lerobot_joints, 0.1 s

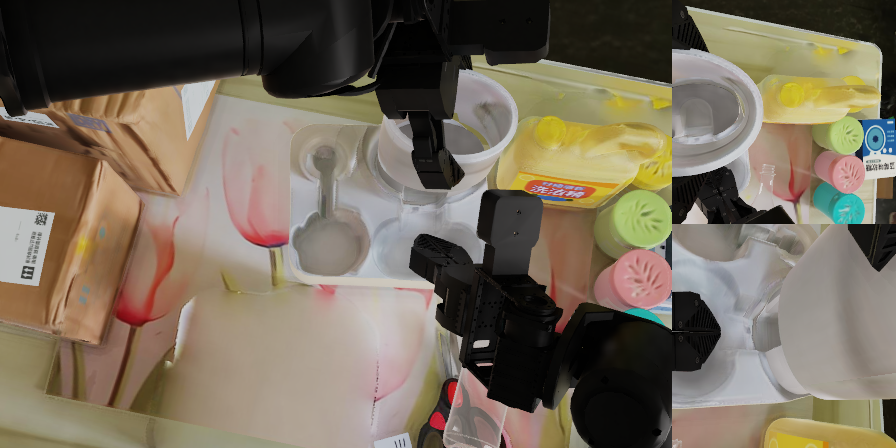R joints -10 -27 27 -115 -82 59 -43, 411 -36 24, 42 40 -81, 32 -90 -29, 0. L joints -103 20 -107 -83 67 51 -35, 503 -30 171, 4 -34 -94, -99 -13 0, 90. Camera 204 14 958, 22 6 -97, 26 -97 0
{"right_j1.pos": -10.3, "right_j2.pos": -27.3, "right_j3.pos": 26.7, "right_j4.pos": -114.6, "right_j5.pos": -81.5, "right_j6.pos": 58.5, "right_j7.pos": -43.5, "right_grip.pos": 0, "left_j1.pos": -103.0, "left_j2.pos": 20.1, "left_j3.pos": -107.0, "left_j4.pos": -82.7, "left_j5.pos": 67.3, "left_j6.pos": 50.7, "left_j7.pos": -35.3, "left_grip.pos": 83}

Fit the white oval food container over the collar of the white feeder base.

{"right_j1.pos": -10.3, "right_j2.pos": -27.3, "right_j3.pos": 26.7, "right_j4.pos": -114.4, "right_j5.pos": -81.5, "right_j6.pos": 58.6, "right_j7.pos": -43.6, "right_grip.pos": 0, "left_j1.pos": -102.2, "left_j2.pos": 20.1, "left_j3.pos": -107.3, "left_j4.pos": -82.5, "left_j5.pos": 66.8, "left_j6.pos": 50.1, "left_j7.pos": -34.7, "left_grip.pos": 70}
